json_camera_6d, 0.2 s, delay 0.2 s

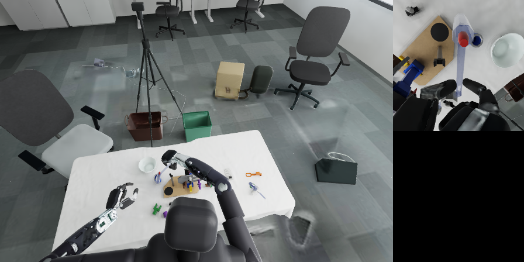R -162 203 1100, -12 53 84, -83 -52 21, 10, tips 17 24 127, 21 66 145, 6 38 86, -11 34 83, -29 33 81. L -319 287 983, 54 -34 77, -58 -81 5, 22, tips -34 12 128, -33 67 144, -11 34 84, 6 36 82, 22 39 80. Camera 1186, 0 -63 -78
{"right": {"position": [-0.162, 0.203, 1.100], "rotation": [-0.547, 0.674, -0.497, -0.829, -0.518, 0.211], "gripper": 0.010, "thumb": [0.017, 0.024, 0.127], "index": [0.021, 0.066, 0.145], "middle": [0.006, 0.038, 0.086], "ring": [-0.011, 0.034, 0.083], "little": [-0.029, 0.033, 0.081]}, "left": {"position": [-0.319, 0.287, 0.983], "rotation": [-0.609, 0.476, 0.635, -0.580, -0.813, 0.054], "gripper": 0.022, "thumb": [-0.034, 0.012, 0.128], "index": [-0.033, 0.067, 0.144], "middle": [-0.011, 0.034, 0.084], "ring": [0.006, 0.036, 0.082], "little": [0.022, 0.039, 0.080]}}

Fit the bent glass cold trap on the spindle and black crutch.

{"right": {"position": [-0.130, 0.204, 1.134], "rotation": [-0.577, 0.698, -0.426, -0.813, -0.539, 0.219], "gripper": 0.000, "thumb": [0.017, 0.024, 0.127], "index": [0.021, 0.066, 0.145], "middle": [0.006, 0.038, 0.086], "ring": [-0.011, 0.034, 0.083], "little": [-0.029, 0.033, 0.081]}, "left": {"position": [-0.319, 0.287, 0.983], "rotation": [-0.609, 0.475, 0.635, -0.580, -0.813, 0.053], "gripper": 0.029, "thumb": [-0.034, 0.013, 0.128], "index": [-0.033, 0.066, 0.144], "middle": [-0.011, 0.034, 0.084], "ring": [0.006, 0.036, 0.082], "little": [0.022, 0.039, 0.080]}}
